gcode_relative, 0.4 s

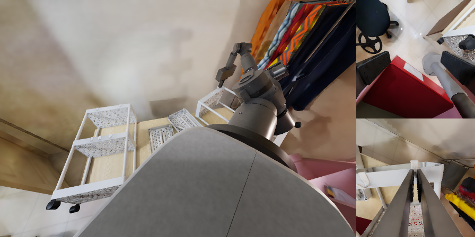R 277 -978 224, 9 -3 -100, -29 -96 0, 4. L 489 420 280, 5 -1 -100, 1 -100 1, 94. Base. Head -53 52. Camera 36 -49 843, 39 -51 -77, -80 -60 0

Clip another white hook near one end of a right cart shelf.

T1 G91 G1 X-2.0 Y0.1 Z-0.5 A0.0 B-0.1 C-0.1 S0.0
